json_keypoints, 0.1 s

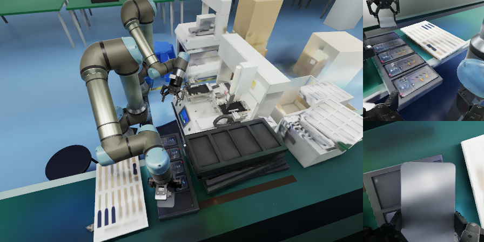R 354 -625 159, 2 7 -100, -100 -5 -3, 75. L 311 -137 225, -25 -75 -61, -95 31 1, 87. Camera 442 -916 963, -5 66 -75, 100 7 0
{"right": {"points": [350.9, -632.6, 278.6, 401.0, -622.1, 160.2, 306.3, -627.1, 157.7]}, "left": {"points": [340.7, -46.8, 298.0, 259.9, -120.4, 225.0, 361.5, -153.5, 224.3]}}

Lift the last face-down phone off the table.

{"right": {"points": [327.7, -519.2, 288.3, 364.5, -492.0, 174.1, 310.3, -489.1, 170.2]}, "left": {"points": [340.6, -46.8, 297.8, 259.4, -120.2, 225.0, 361.7, -153.6, 224.1]}}
